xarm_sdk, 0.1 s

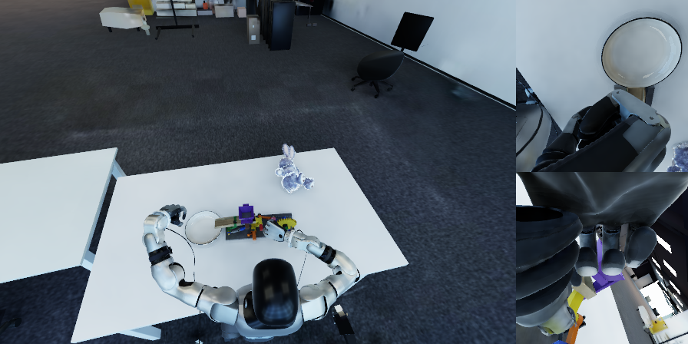R 317 -42 137, 71 1 -71, -7 -99 -9, 28, tips 6 -76 135, 6 -117 133, 13 -77 86, 27 -80 86, 39 -82 70. L 307 321 229, -9 -33 -94, 100 -5 -7, 15, tips 9 78 132, 5 106 131, 10 78 86, 25 81 82, 38 84 71. Camera -129 50 1011, 66 -4 -75, -4 -100 2
right.set_servo_cartesian([316.6, -41.6, 136.6, -172.8, -44.7, -9.1])
right.set_gripper_position(276)
right.move_thumb(5.7, -76.4, 135.1)
right.move_index(5.5, -117.0, 133.2)
right.move_middle(13.0, -76.6, 86.4)
right.move_ring(27.5, -79.5, 86.1)
right.move_little(39.4, -82.3, 70.1)
left.set_servo_cartesian([306.5, 321.4, 228.6, -175.6, 19.7, 88.6])
left.set_gripper_position(155)
left.move_thumb(9.2, 78.5, 131.7)
left.move_index(5.0, 106.2, 130.8)
left.move_middle(10.3, 78.0, 85.6)
left.move_ring(24.6, 80.7, 81.6)
left.move_little(38.2, 84.0, 70.9)

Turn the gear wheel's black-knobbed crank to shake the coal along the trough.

right.set_servo_cartesian([305.9, -102.9, 128.4, -173.5, -45.8, -6.2])
right.set_gripper_position(255)
right.move_thumb(5.7, -76.6, 135.0)
right.move_index(5.6, -116.8, 133.1)
right.move_middle(12.9, -76.6, 86.3)
right.move_ring(27.5, -79.5, 86.3)
left.set_servo_cartesian([306.6, 321.1, 228.6, -175.6, 19.7, 88.5])
left.set_gripper_position(188)
left.move_thumb(9.3, 78.8, 131.5)
left.move_index(5.0, 105.9, 130.7)
left.move_middle(10.2, 78.0, 85.4)
left.move_little(38.2, 84.0, 70.8)
